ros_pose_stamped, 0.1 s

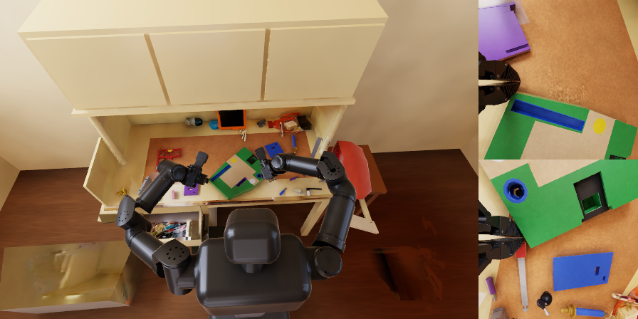R 539 -163 22, 37 -20 -91, 25 -92 30, 0. L 527 201 29, 39 -18 -90, -44 -90 -1, 0. Camera -165 36 1249, 55 -2 -83, -5 -100 -1
right_pose: {position: {x: 0.5387, y: -0.1633, z: 0.0215}, orientation: {x: 0.965, y: 0.152, z: 0.173, w: 0.129}}
right_gripper: {position: 0.0000}
left_pose: {position: {x: 0.5275, y: 0.2007, z: 0.0285}, orientation: {x: 0.949, y: -0.223, z: 0.217, w: 0.044}}
left_gripper: {position: 0.0000}

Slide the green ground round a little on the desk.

right_pose: {position: {x: 0.5402, y: -0.1610, z: 0.0230}, orientation: {x: 0.964, y: 0.152, z: 0.176, w: 0.127}}
left_pose: {position: {x: 0.5213, y: 0.1939, z: 0.0266}, orientation: {x: 0.949, y: -0.229, z: 0.210, w: 0.053}}
